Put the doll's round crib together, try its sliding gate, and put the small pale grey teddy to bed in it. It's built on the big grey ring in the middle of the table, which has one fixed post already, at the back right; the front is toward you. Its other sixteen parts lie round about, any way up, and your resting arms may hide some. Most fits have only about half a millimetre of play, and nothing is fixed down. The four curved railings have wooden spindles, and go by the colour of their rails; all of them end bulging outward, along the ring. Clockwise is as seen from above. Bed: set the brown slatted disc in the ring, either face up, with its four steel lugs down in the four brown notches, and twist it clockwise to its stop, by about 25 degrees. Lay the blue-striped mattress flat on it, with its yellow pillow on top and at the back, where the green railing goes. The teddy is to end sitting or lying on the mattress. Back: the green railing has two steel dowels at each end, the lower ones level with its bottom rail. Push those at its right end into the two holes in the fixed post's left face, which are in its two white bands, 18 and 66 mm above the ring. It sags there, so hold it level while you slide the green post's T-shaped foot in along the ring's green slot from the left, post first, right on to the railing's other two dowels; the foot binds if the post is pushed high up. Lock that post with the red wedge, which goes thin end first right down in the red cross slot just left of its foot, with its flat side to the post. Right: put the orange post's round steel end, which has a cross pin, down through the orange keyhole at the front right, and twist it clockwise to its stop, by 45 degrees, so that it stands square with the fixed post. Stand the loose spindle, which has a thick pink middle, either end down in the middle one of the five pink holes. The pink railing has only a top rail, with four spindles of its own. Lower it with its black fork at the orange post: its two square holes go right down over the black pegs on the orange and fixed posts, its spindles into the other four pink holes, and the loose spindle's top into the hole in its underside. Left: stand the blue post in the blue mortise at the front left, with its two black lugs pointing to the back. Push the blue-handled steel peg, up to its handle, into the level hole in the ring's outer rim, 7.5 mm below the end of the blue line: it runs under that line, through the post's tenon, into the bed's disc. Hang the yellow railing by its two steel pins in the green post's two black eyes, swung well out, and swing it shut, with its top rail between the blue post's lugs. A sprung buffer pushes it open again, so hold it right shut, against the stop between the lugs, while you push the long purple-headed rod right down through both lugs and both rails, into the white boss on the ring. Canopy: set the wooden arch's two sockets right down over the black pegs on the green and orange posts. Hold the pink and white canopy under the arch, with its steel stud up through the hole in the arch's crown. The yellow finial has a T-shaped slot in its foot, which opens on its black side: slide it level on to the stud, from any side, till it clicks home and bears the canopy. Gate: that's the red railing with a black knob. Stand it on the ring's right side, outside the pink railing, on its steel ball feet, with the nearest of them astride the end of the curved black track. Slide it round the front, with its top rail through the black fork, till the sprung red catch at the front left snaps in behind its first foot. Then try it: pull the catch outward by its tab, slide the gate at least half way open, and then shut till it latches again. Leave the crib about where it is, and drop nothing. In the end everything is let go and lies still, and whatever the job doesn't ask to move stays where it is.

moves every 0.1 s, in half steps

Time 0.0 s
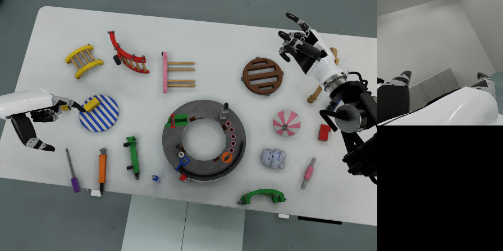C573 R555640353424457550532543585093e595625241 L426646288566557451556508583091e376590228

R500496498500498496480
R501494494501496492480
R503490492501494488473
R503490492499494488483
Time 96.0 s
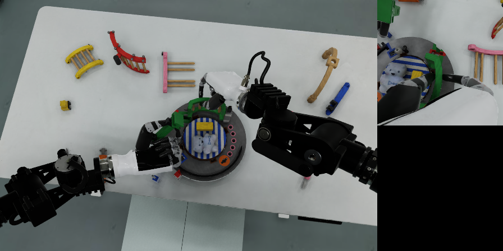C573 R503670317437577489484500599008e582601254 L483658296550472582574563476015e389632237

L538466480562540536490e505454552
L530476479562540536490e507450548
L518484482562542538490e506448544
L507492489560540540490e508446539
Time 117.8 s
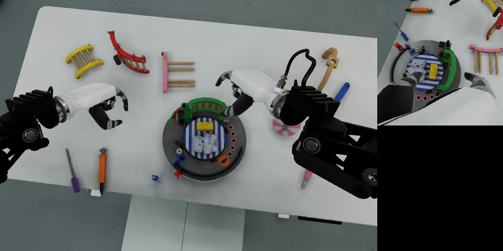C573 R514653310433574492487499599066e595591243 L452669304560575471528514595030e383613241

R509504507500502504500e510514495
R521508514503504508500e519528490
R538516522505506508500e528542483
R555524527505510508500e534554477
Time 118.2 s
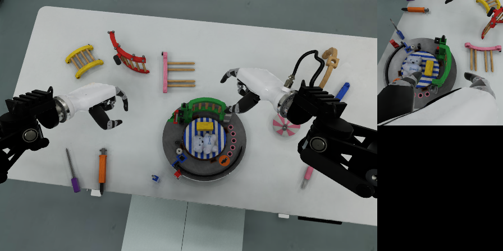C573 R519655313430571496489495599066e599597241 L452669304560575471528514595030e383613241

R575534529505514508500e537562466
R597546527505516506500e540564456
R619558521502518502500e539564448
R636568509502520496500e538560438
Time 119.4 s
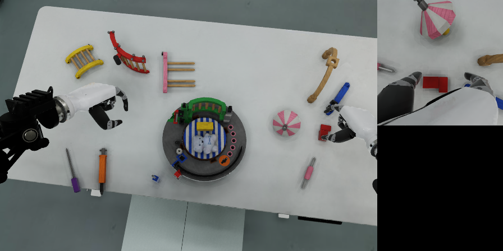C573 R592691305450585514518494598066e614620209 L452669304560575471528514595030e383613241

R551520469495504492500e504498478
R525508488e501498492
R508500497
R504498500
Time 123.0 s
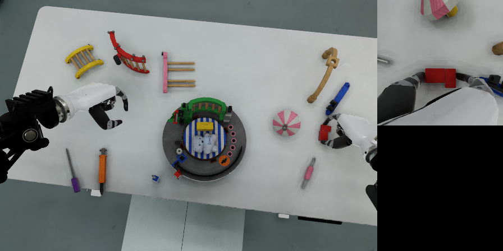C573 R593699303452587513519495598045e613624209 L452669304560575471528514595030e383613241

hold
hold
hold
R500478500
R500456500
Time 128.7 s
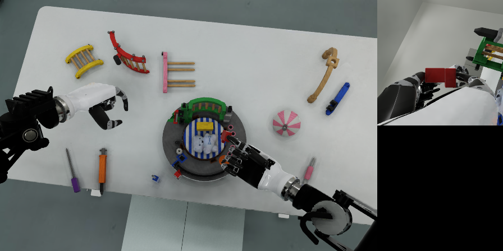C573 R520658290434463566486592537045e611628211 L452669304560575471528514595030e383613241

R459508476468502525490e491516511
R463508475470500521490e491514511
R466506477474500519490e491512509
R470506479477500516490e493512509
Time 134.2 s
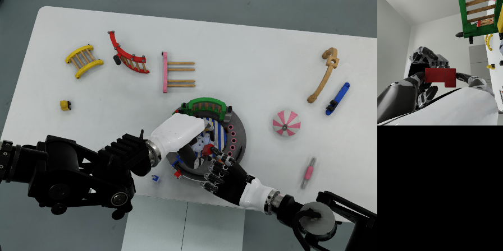C573 R511662283441473576467594508045e608632214 L505657279567568471535506594040e420582266

L502504500500500500460e510494501
L504498500502502500460
L502498502500500500483
L502498502500500500483
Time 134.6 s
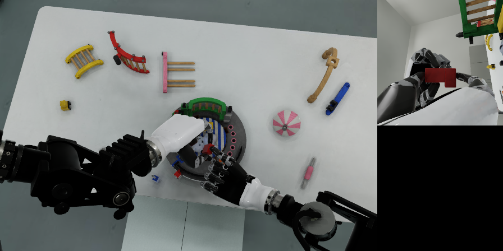C573 R511662283441473576467594508045e608632214 L505657279567568471535506594021e421581266

L502498502500500498483
hold
hold
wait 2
R500500500500500500527
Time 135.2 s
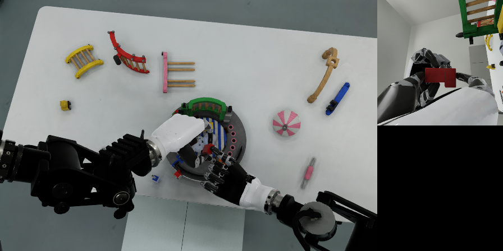C573 R511662283441473576467594509045e608632214 L505657279567568471535506594021e421582266

R500500500500500500527
R500500500500500500521
R500500500500500500506 L496502498
L496504498
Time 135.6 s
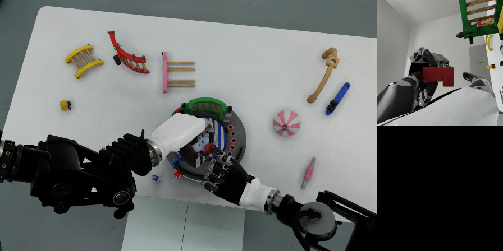C573 R511662283441473576467594509063e608632214 L505657279568567471535505594021e421582266

L498504498
hold
R513506485
R523512472
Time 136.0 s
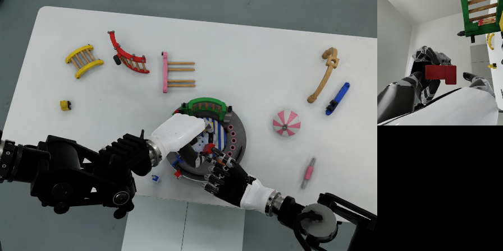C573 R511662281441472575467594509063e609630212 L505657279568567471535505594021e421582266

R552518477
R571516489
R578516500500502500500
R579516502
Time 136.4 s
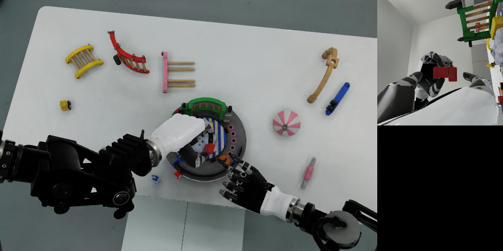C573 R523664279441471575465593509063e614623205 L505657279568568471535506594021e421582266

R581516504
R581514504
R581512504500502500500
R581512504
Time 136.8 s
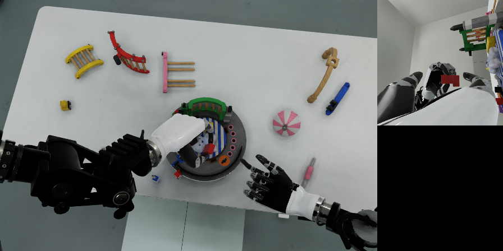C573 R538665279441470575464593509063e616616200 L505657279568568471535506594021e421582266

R575514505
R551510503
R540508502500500500500
R540504500
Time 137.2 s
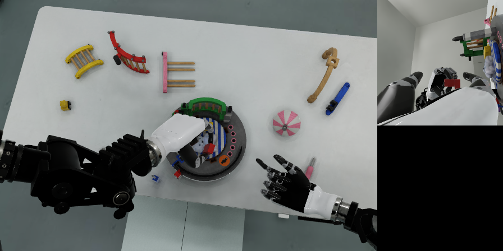C573 R546667279441470574463593508063e616614199 L505657279568568471535506594021e421582266

R540506502
R532506503
R526504501
R522504502
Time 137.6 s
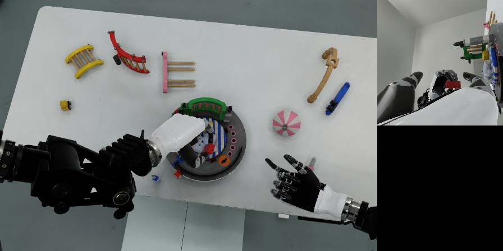C573 R552668279441470575463593508063e616612198 L505657279568568471535506594021e421582266

R522504502
R520502502
R520502502
R518502500e501488508
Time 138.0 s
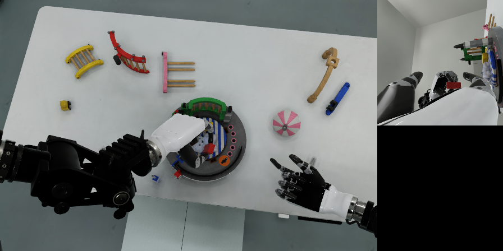C573 R555668279441470575463593508063e617612198 L505657279568568471535506594021e421582266

R512502501e501490508
R508500503
R506498503
R506500503
R506500503
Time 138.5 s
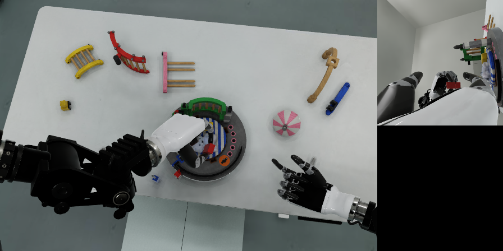C573 R556668279441470575463593508063e617611199 L505657279568568471535506594021e421582266

R504500502
hold
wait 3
L502498502e496504500
L509494505497502490490e484520502
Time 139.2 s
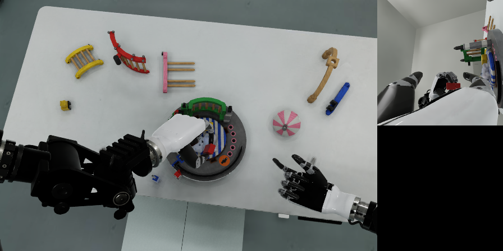C573 R557668279441470575464593509063e617611199 L506657279568567470536505593021e419583266

L515488515494502480490e466540501
L509486529491498473490e449560497
L494490543491494469490e437574490
L472498559491490471490e428580479
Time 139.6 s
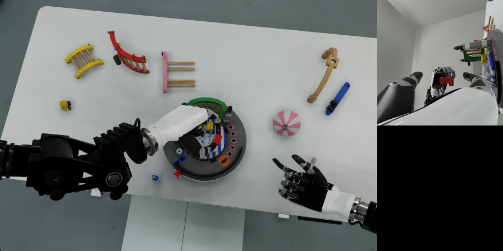C573 R557668279441470575464593509063e617611199 L509653283578552467538502593021e412592266

L449508569491486473490e424580467
L423520574494482478490e425574455
L404534568494480484490e429564449
L395542559495480490490e436552446
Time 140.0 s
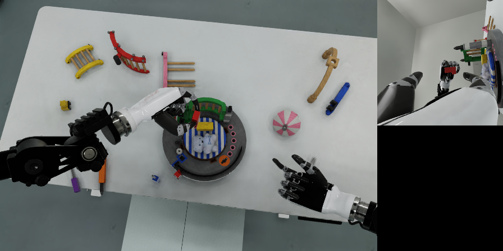C573 R557668279441470575464593509063e617611199 L498653296589537473530498595021e398607258

L400544544498484496490e449540449
L417538530498488498490e462526458
L443528518498492500490e477514472
L473514507e491504489
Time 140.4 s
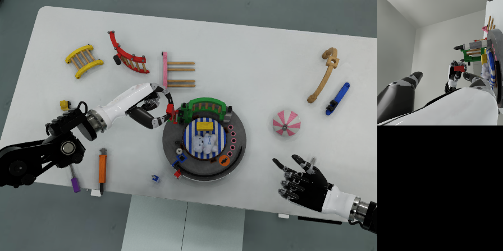C573 R557668279441470575464593509063e617611199 L482659303592534480522498598021e390612250

L492504501
hold
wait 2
L495516515500496500490e504518500
L484560540500486500490e513562491
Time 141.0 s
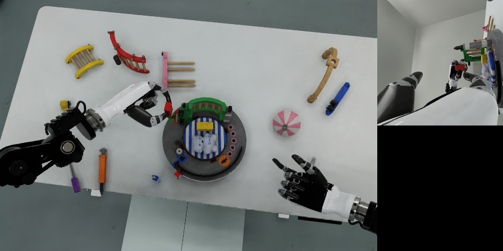C573 R557668279441470575464593509063e617611199 L481661306592535484519496598021e390615249

L467608549496476500490e522598480
L467616527488476501490e520588474
L484568504490488499490e510546483
L498522496
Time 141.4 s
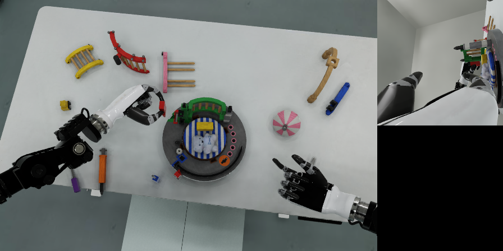C573 R557668279441470575464593509063e617611199 L476676311594534493507500600021e393628246

hold
hold
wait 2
L504502500
L506504499
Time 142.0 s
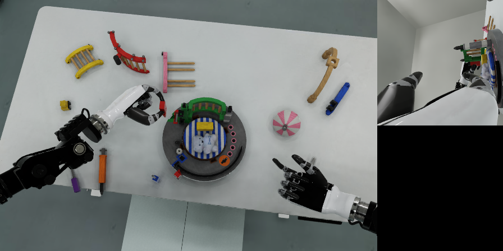C573 R557668279441470575464593509063e617611199 L477676311594534493507500600021e393628246

L508506499498502500490
L508508499
L506502499
L506500499
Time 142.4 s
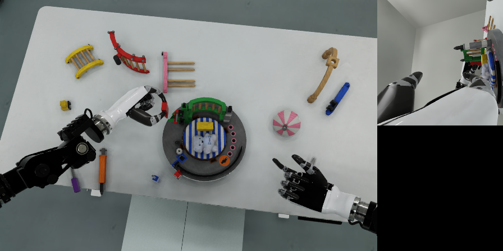C573 R557668279441470575464593509063e617611199 L478678311594534492508501600021e394629247

L506502501
L510504499
L510504501500502500490
L508504499
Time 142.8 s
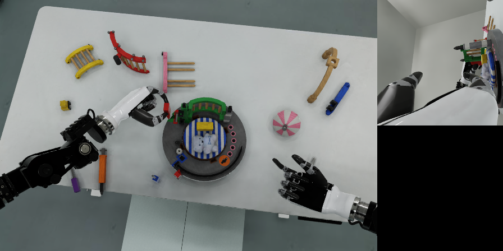C573 R557668279441470575464593509063e617611199 L479679311594534492508501600021e395630247

L508504499
L510504499500502500490
L510504501
L506502501
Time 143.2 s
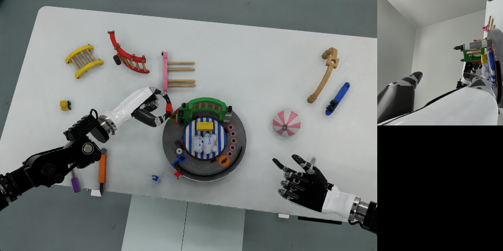C573 R557668279441470575464593509063e617611199 L481680311594533491509501600021e396631248

L506502499500502500490
L508504499
L510504499
L510502499500504500490
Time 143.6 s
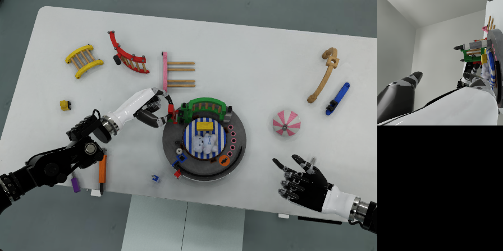C573 R557668279441470575464593509063e617611199 L482680310594533490510502599021e397631248

L508504499
L508504501
L508504499
L508504501
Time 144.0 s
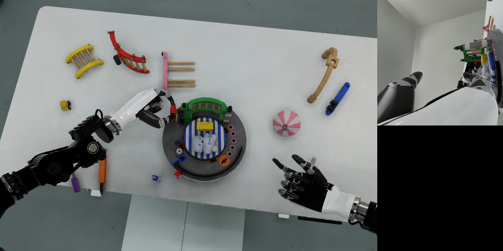C573 R557668279441470575464593509063e617611199 L483681310594533489511502599021e398632248

L506506501
L504508500
L502508500
L500508500
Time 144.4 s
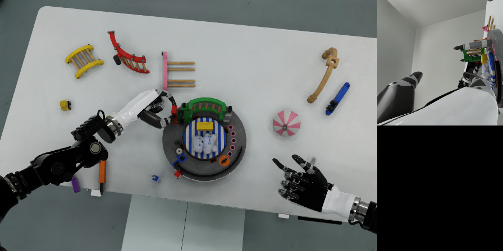C573 R557668279441470575464593509063e617611199 L484683310594533489511502599021e399633249

L500508498
L500510498
L500514496
L500514496
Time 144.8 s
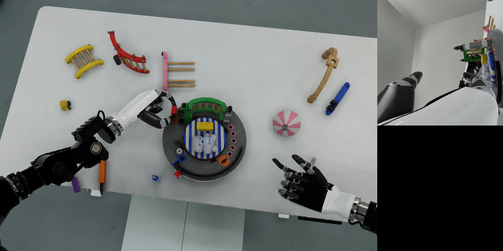C573 R557668279441470575464593509063e617611199 L484684311594533489511501599021e399633249

L500516498
L500500500500500500490
L500500500
hold
